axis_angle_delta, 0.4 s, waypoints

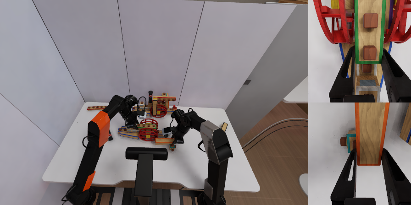R 290 -149 67, -2 25 -97, 100 9 1, 31. L 362 80 100, 0 -40 -92, -100 1 0, 31. Camera -100 -13 808, 70 -1 -72, 3 -100 4

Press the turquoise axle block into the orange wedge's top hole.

right position: -1.5 -0.1 0.5; rotation: 0.61 -0.29 0.74 1.5; gripper: 0.0
left position: 0.0 0.0 -0.3; rotation: 0.82 0.54 -0.19 0.7; gripper: 0.0
